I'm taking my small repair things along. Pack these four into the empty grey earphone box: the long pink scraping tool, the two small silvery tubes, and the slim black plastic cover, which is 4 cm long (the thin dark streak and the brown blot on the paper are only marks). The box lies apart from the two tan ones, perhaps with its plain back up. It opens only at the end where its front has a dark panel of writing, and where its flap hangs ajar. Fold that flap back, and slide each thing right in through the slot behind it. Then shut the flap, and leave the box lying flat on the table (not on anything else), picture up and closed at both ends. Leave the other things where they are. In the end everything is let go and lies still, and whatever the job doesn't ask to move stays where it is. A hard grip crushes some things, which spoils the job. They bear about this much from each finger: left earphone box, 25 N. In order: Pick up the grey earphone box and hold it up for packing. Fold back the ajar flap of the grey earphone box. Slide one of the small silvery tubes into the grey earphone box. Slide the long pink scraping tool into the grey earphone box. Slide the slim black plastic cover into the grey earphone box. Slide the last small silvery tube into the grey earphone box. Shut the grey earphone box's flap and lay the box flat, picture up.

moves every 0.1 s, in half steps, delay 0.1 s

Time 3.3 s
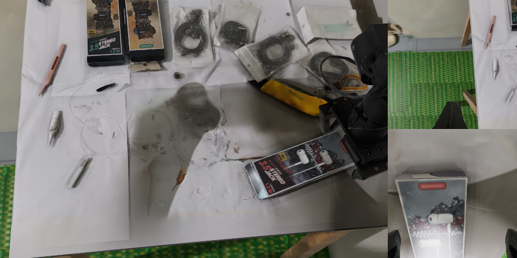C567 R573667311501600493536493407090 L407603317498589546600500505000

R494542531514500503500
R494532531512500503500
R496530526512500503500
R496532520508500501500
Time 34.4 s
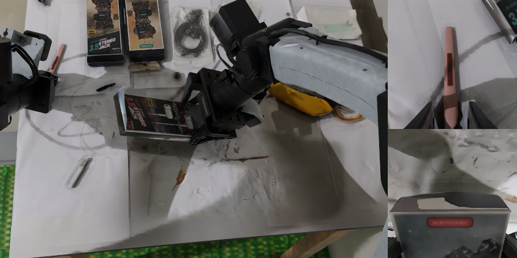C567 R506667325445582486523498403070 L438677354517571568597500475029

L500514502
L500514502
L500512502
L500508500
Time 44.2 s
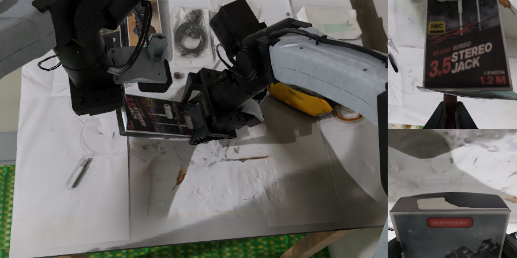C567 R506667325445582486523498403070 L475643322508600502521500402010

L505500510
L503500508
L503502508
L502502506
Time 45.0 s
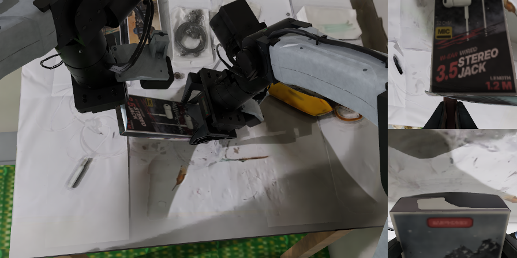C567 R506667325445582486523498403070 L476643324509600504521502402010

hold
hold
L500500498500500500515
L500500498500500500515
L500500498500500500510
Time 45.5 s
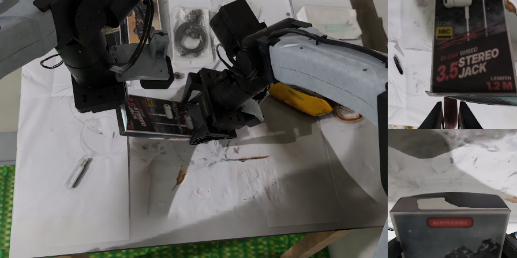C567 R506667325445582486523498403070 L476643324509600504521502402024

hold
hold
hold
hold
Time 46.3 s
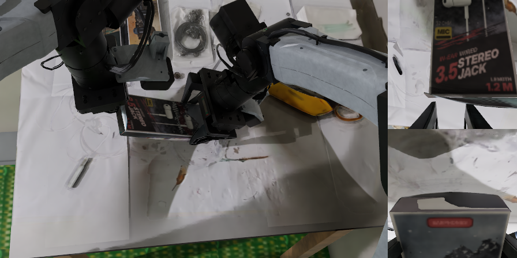C567 R506667325445582486523498403070 L475644323508600503522501402025

L436534557510464449500
L465552587519468430500
L496558607530478419500
L519562617539494415500
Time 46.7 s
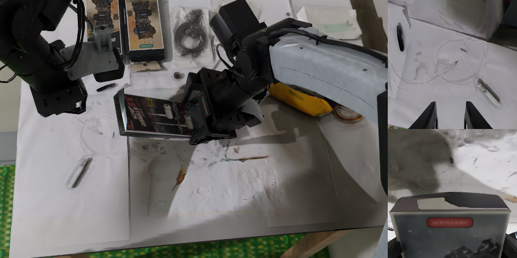C567 R506667325445582486523498403070 L460656330528596507543494410025

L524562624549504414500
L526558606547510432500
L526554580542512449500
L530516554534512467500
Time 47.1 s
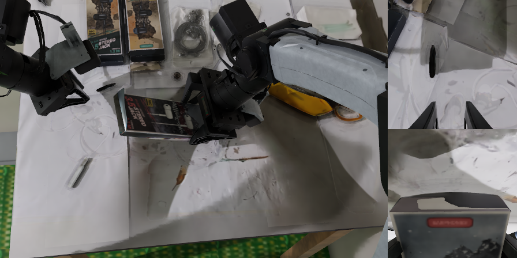C567 R506667325445582486523498403070 L459672342554581521546492412025

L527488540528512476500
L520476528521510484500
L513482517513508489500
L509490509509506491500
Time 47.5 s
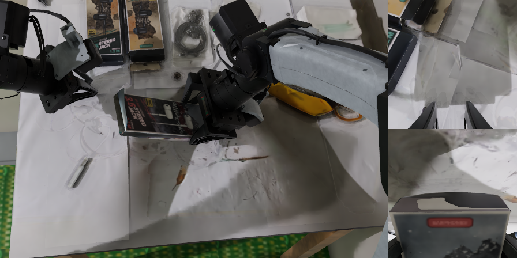C567 R506667325445582486523498403070 L461672346560575527544497410025

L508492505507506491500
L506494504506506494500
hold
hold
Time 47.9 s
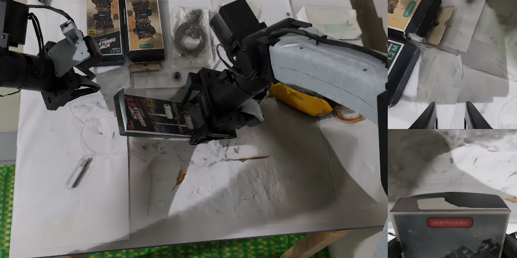C567 R506667325445582486523498403070 L463670347563572528541499409025

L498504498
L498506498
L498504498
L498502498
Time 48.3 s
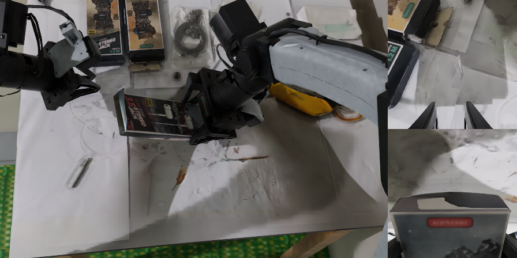C567 R506667325445582486523498403070 L463670347564572528540499409025

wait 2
L470502500
L440502503498502502500
L416500507
L412498507498502500500
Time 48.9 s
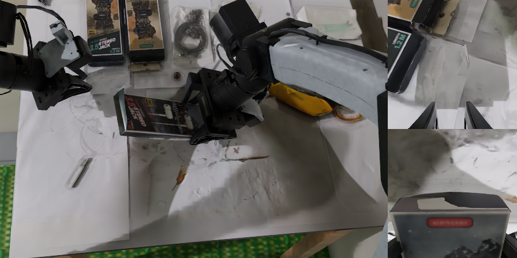C567 R506667325445582486523498403070 L457671348563572528542499409025

L450490506
L484488501502508498500
L506488498502508498500
L512488501502506498500
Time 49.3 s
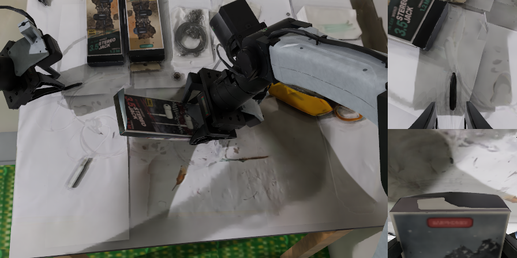C567 R506667325445582486523498403070 L446672348563573529543498410025

L510488503
L510488503
L508488505
L506490506
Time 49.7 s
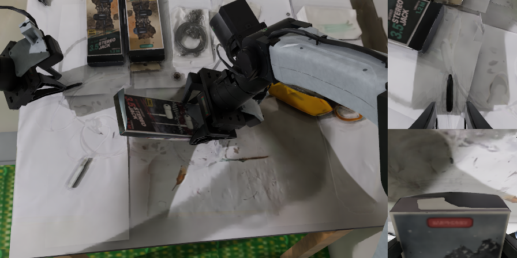C567 R506667325445582486523498403070 L447671348563572528542498409025

L502494504
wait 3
L502508500
L502518500500502500500
L502526500500504500500
L502536498
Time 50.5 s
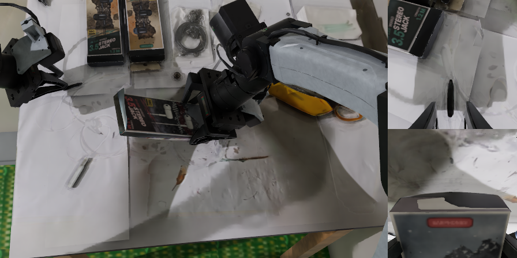C567 R506667325445582486523498403070 L448672348564572527540498409025

L502532500
L502528500
L502524498
L500526494
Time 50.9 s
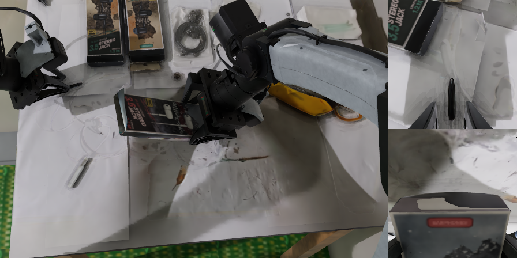C567 R506667325445582486523498403070 L448674349564572527540499408025

L499528492
L499528490
L499526490
L499524490
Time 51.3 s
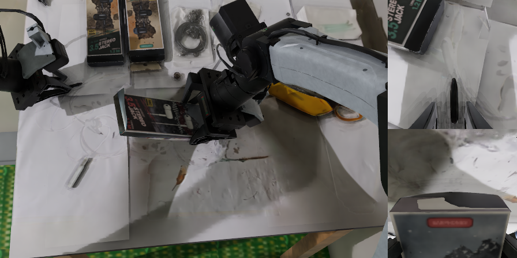C567 R506667325445582486523498403070 L448676350564572527539499408025

L499522490
L499522488
L499520488
L499518488
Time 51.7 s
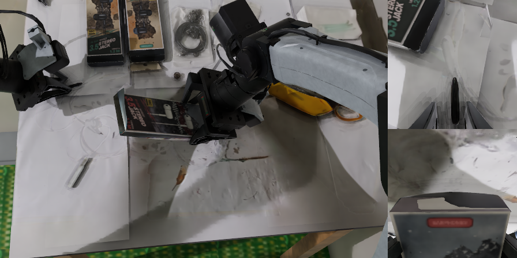C567 R506667325445582486523498403070 L448677350564571527539500408025

L499518488
L499518488
L499516490
L500508496
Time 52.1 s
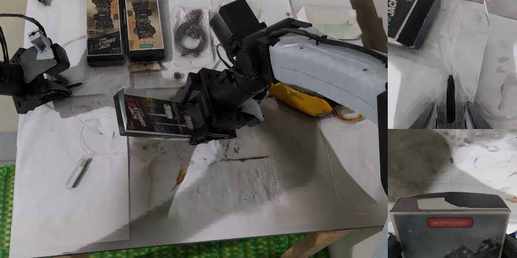C567 R506667325445582486523498403070 L448678349565571527539499408025

L498508496
L498508494
L498508494
L498508494
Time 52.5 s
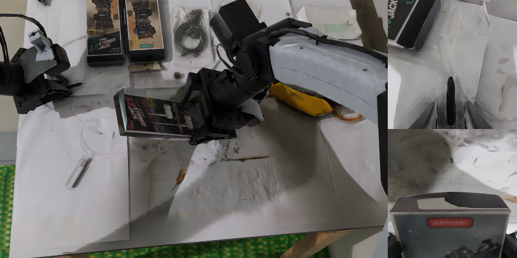C567 R506667325445582486523498403070 L449678349565571527539500408025

L498508494
L498508494
L498508494
L498508494
L498508494
L498508494496500502495
L498508494496500502495
L498506496496500502495
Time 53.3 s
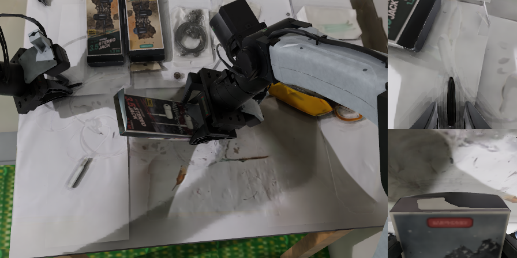C567 R506667325445582486523498403070 L449678349565571528539500408022

L498506494496500502495
L498506494496500502495
L498506494496500502495
L498506494496500502495
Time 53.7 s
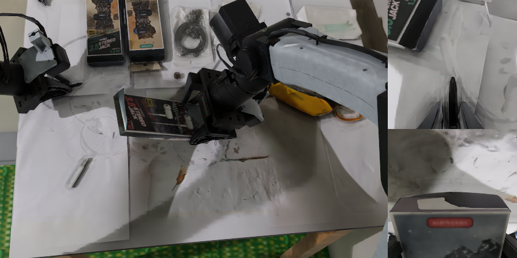C567 R506667325445582486523498403070 L448678350565571528539501408015

L498506494496500502495
L498506494494500500495
L497506492494500500495
L499506492494500500495
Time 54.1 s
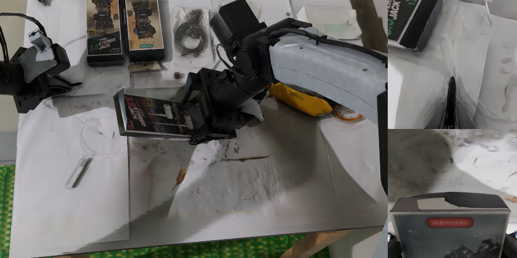C567 R506667325445582486523498403070 L448678350565571528539501408007

L499506492494500500495
L499506492494500500495
L499506492496500500495
L499506492496500500508
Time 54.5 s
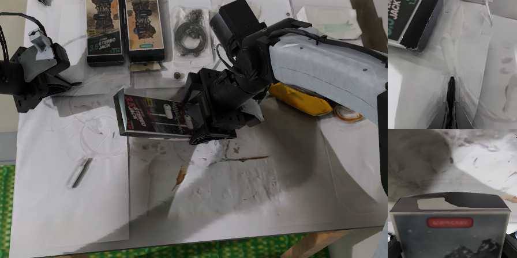C567 R506667325445582486523498403070 L448678350565571528539501408006

L499506492
L501476490494500502500
L501448488492500505500
L513402465485498517500
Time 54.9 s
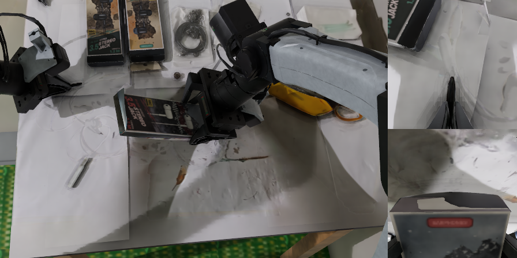C567 R506667325445582486523498403070 L448678349565572526539498408006

L526360452486496529500
L543328438491500543500
L551314438500502550500
L550330424502508554500
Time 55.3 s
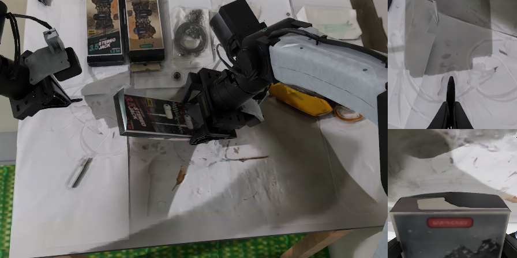C567 R506667325445582486523498403070 L453666335550586510537489408006

L545348410502512556500
L548374422508518548500
L556388441515520537500
L557416479520512521500
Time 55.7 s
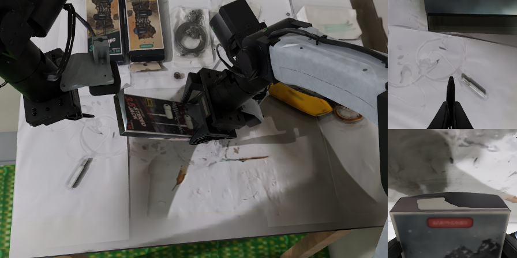C567 R506667325445582486523498403070 L463648319522597498525493403006

L559438511521502506500
L545458531520494494500
L533466538521490488500
L527460536523492484500
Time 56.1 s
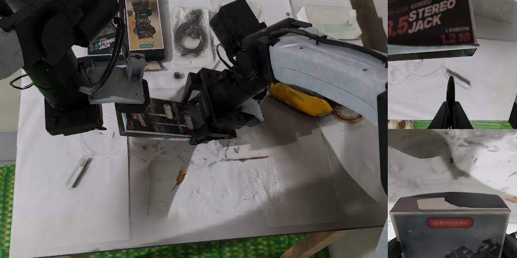C567 R506667325445582486523498403070 L468644314509600496518494402006

L529456538524494480500
L531456538524494478500
L533456538524496478500
L533456536524496478500
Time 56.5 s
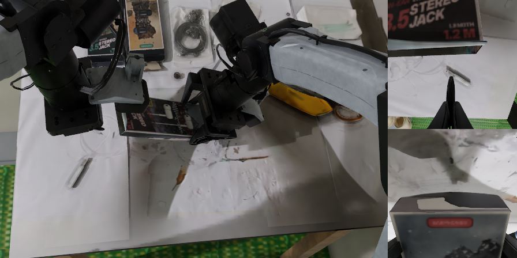C567 R506667325445582486523498403070 L468644314508600497521495402006

L529460532521498480500
L522472522515500485500
L515488513507500491500
L508500503
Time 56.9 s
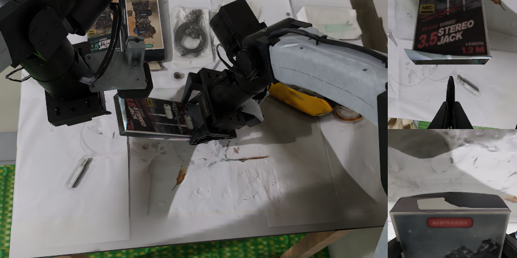C567 R506667325445582486523498403070 L471639318515599506522503402006

L504504500
hold
L498504498
L498504498
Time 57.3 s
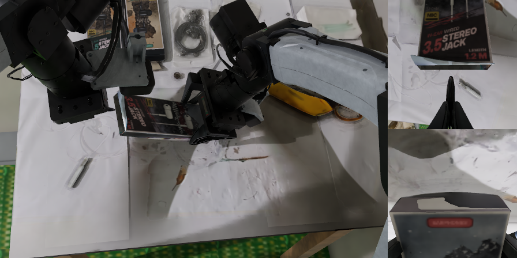C567 R506667325445582486523498403070 L472638319517598507522503403006

L498504498
L498504496
L498504498
L498504498
L498504498
L498504498
L500506498498502502500
L502508498496502504500
L504510498496502506500
L506512498497502508500
L508508501500502506500
L506504506
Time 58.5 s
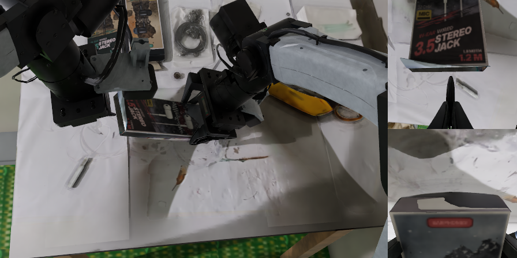C567 R506667325445582486523498403070 L472640317515599504521501402006

L503500508
L501500510
L501500510
L501500510
L501500510
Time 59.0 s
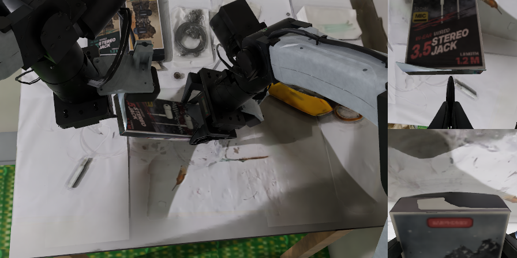C567 R506667325445582486523498403070 L473640317514599504521501402006

L501500508
L500500506
L500500504
L500500504
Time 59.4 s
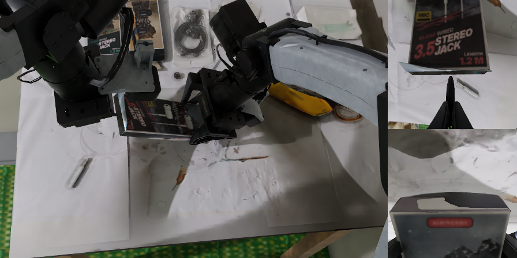C567 R506667325445582486523498403070 L473641318513599505521502402006

hold
hold
L504502502
L506504502
L508506501
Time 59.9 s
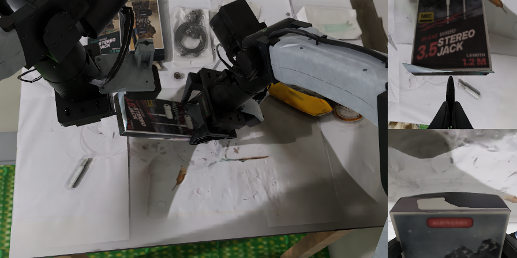C567 R506667325445582486523498403070 L473641318513599506521503402006

L508506501
L510506501
L510508501
L514510503
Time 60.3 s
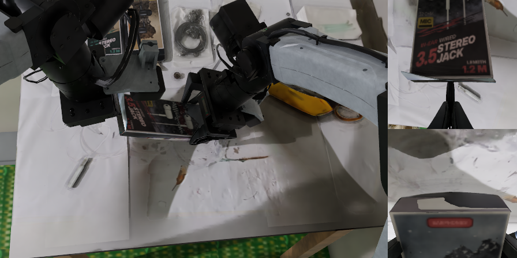C567 R506667325445582486523498403070 L474642319513599505521503402006

L516512505
L516512505
L514510505
L510504503
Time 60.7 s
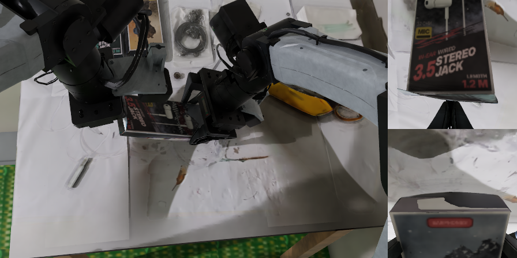C567 R506667325445582486523498403070 L477644319513599505520502402006

L506502502
hold
hold
hold
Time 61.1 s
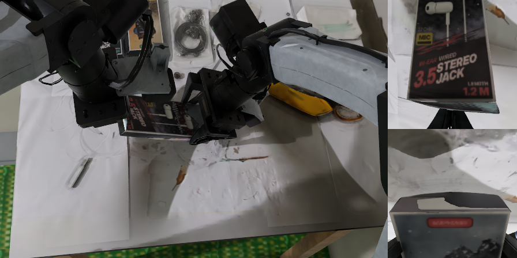C567 R506667325445582486523498403070 L478644319513599506521503402006

hold
L500500500500500500522
L500500500500500500522
L500500498500500500513
hold
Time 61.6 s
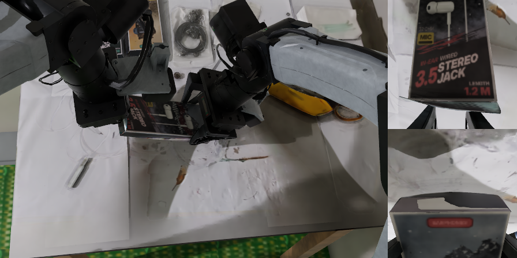C567 R506667325445583486523498403070 L477644320513599506521503402026

hold
hold
hold
hold
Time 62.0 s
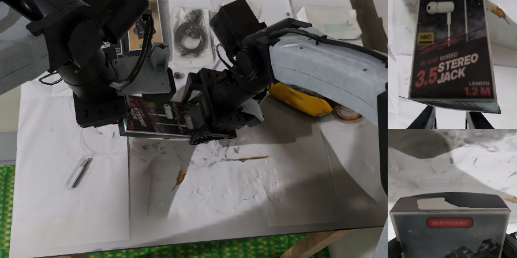C567 R506667325445583486523498403070 L477644320513599506521503402027

L477498492500496500500
L455496486502492498500
L431510469511466493500
L421516460523444488500
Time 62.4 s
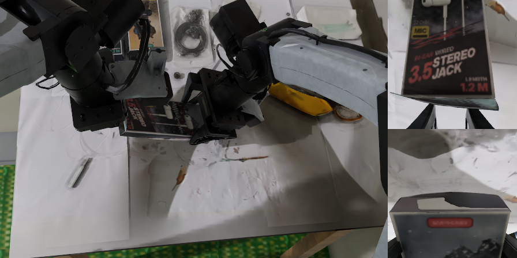C567 R506667325445583486523498403070 L473646317513599506525503403027

L430530457532428479500
L447538470542420471500
L462548479543416462500
L469550484545416454500
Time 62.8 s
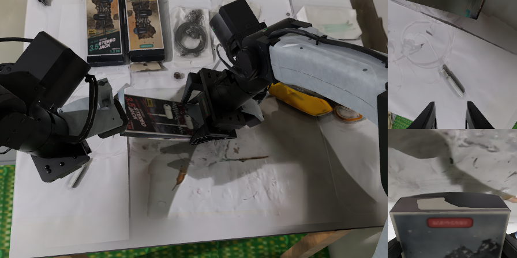C567 R506667325445583486523498403070 L461654304516596524556511418027

L475552490544418446500
L473556492543420440500
L484552503536436447500
L493546517529450458500
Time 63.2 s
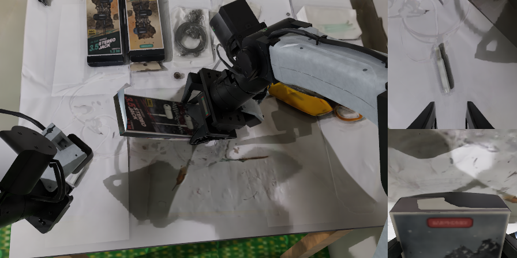C567 R506667325445583486523498403070 L454668295524586545583506444027

L506516530522466470500
L509494531519478480500
L508482527515486487500
L504484522511492491500
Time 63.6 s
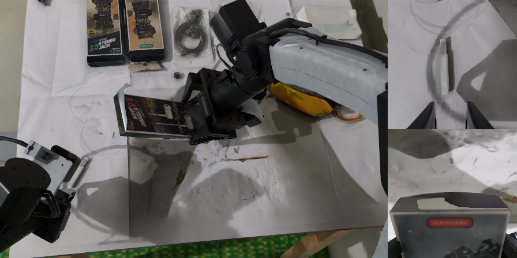C567 R506667325445583486523498403070 L455672297526581552589500455027

L499490516510494495500
L497494512508496497500
L497496508506496500500
L496500504
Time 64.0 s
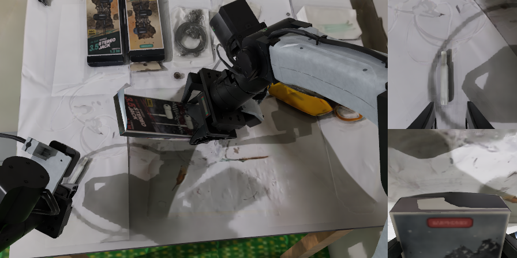C567 R506667325445583486523498403070 L456670299528578556590499456027

L496500502
hold
L498504498
hold
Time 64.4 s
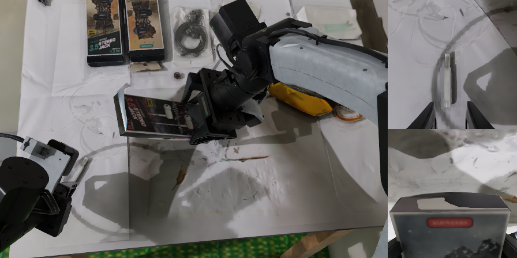C567 R506667325445583486523498403070 L455670299527578557591500458027

hold
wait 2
L500510504
L499520510
L499528514
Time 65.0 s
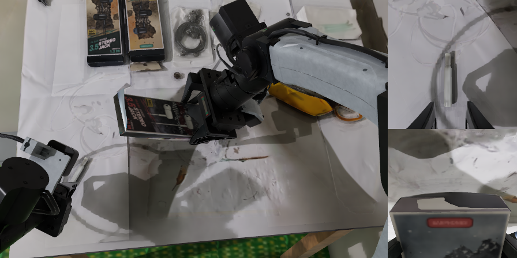C567 R506667325445583486523498403070 L455671299526578557591500458027

L501526518
L507518515
L513510513504506496500
L513508507504506496500
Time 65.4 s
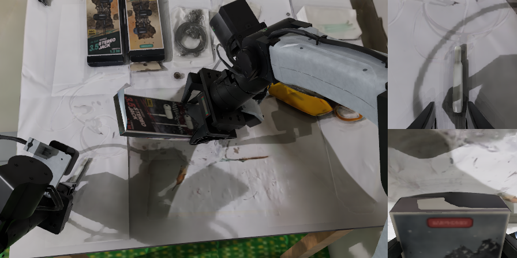C567 R506667325445582486523499403070 L453676301524579557592501460027

L512510503504506496500
L510510501502506496500
L510508501502506498500
L510504501502506498500
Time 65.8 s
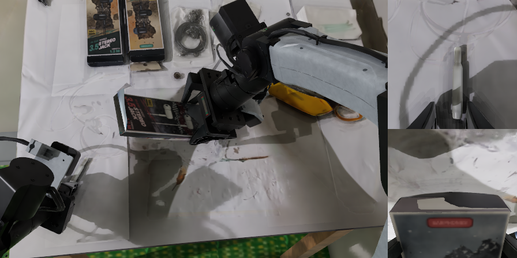C567 R506667325445582486523499403070 L454678301524578557592501460027

L508504501500506498500
L506506500
L506508498500506498500
L506506498
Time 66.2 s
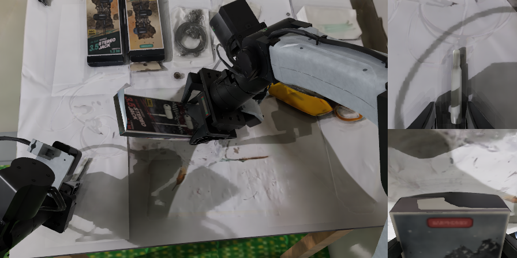C567 R506667325445582486523499403070 L454678302525578558592501460027

L504506496498506500500
L504506496496506500500
L504506494496506500500
L504506494496506500500
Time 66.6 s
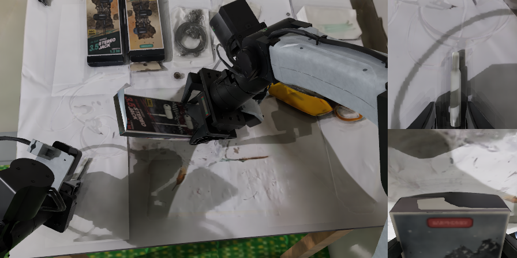C567 R506667325445582486523499403070 L455678302526577559591500459027

L502506494496504502500
L502506494
L500506494
L500506494
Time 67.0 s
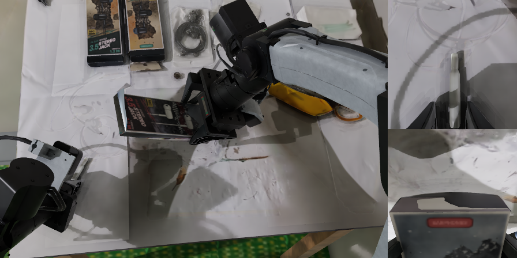C567 R506667325445582486523499403070 L455678302526577559591501459027

L500506494
L500506494
L498506494
L498506494
L498506494496500500495
L498506494496500500495
